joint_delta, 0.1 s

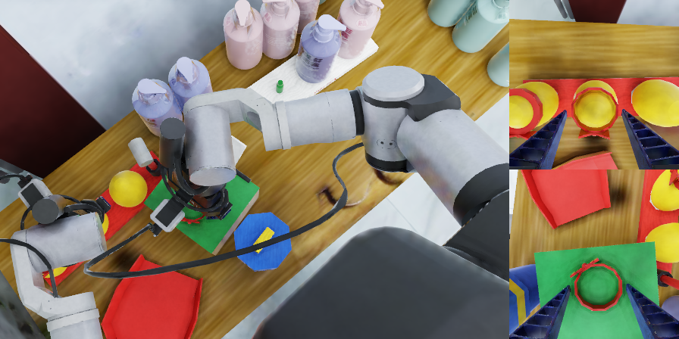R joints -53 -27 55 -81 -61 73 -134, 357 -10 134, -4 34 -94, 99 14 0, 75. L joints -40 20 -23 -69 21 74 62, 483 174 108, 34 0 -94, 0 -100 0, 74. Camera 173 -1 1135, 15 -14 -98, -68 -73 0

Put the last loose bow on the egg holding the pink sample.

R489457477432475545526501 L514519506409507569485501
